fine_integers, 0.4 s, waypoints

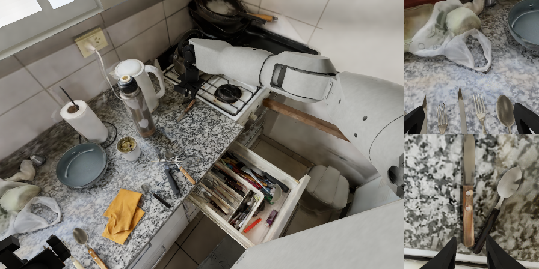R 696 -397 65, -4 20 -98, 96 28 2, 30. L 490 300 157, 79 9 -60, 1 -99 -14, 89. Base. Head -43 58. Camera 184 0 745, 40 -36 -84, -68 -73 0
69571,-39715,6539,-17854,-23837,-2059,3007,49050,30029,15718,-26985,892,-13280,8885,0,0,0,-7567,10041

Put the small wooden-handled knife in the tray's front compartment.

69217,-37954,1395,-17694,-23838,-2026,3136,49048,30033,15706,-26992,880,-13271,8882,-1,-1,1,-7560,10041
